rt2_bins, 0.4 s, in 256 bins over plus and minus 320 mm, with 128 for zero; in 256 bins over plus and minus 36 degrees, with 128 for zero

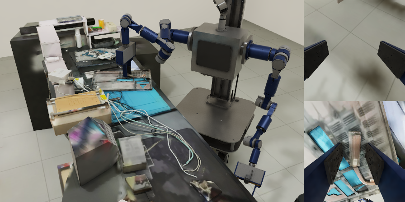R 471 -406 29, 0 0 -100, -100 -8 0, 36. L 561 387 -487, 72 1 -69, 3 -100 2, 86. Base. Head -58 29. Camera 1789 516 865, -73 -42 -54, -50 87 0

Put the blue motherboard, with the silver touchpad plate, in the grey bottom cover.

0 128 128 138 128 128 129 1 128 128 128 128 128 128 0 128 128 128 128 128
